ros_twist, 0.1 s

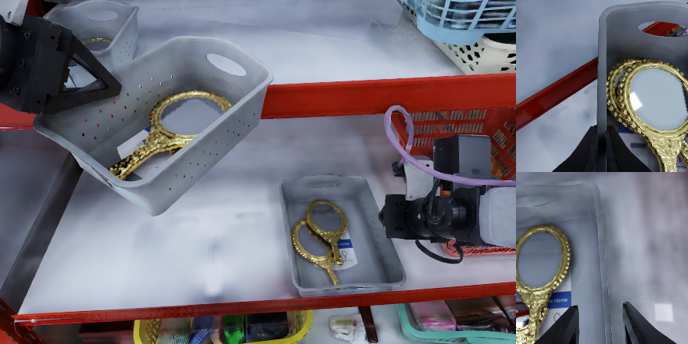R 329 -216 96, 64 16 -75, 9 -99 -13, 29. L 215 155 409, 63 -47 -62, -55 -83 8, 4. Camera -81 -11 566, 74 5 -67, 5 -100 -3

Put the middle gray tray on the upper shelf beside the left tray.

right_twist: {linear: {x: 0.000, y: 0.000, z: 0.000}, angular: {x: 0.00, y: 0.00, z: 0.00}}
right_gripper: {position: 0.030}
left_twist: {linear: {x: 0.190, y: -0.001, z: 0.095}, angular: {x: -0.01, y: -0.32, z: 0.55}}
left_gripper: {position: 0.000}
